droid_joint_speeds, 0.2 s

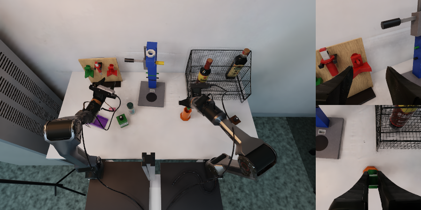R joints 28 77 -53 -22 45 40, 306 -186 194, 50 0 -87, 2 -100 1, 14. L joints 6 97 -30 28 -61 -4, 420 249 203, 95 -29 -9, -31 -93 -22, 50. Camera -110 0 965, 46 -2 -89, 0 -100 2

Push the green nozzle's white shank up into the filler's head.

[0.00, -0.08, 0.02, 0.10, -0.10, -0.47, 0.99, -0.06, -0.27, 0.11, 0.40, 0.00, 0.04, 0.50]
